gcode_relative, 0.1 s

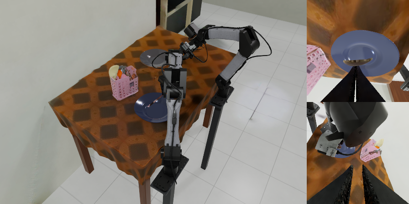R 275 -204 222, 38 81 -45, 85 -10 52, 23. L 253 -42 102, 22 17 -96, -94 31 -16, 3. Camera -258 837 983, 40 -61 -68, -84 -55 0

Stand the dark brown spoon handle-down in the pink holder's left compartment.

T1 G91 G1 X0.0 Y0.0 Z0.0 A0.0 B0.0 C0.0 S24.3
T2 G91 G1 X2.1 Y1.4 Z4.2 A-0.9 B-0.6 C1.6 S0.0
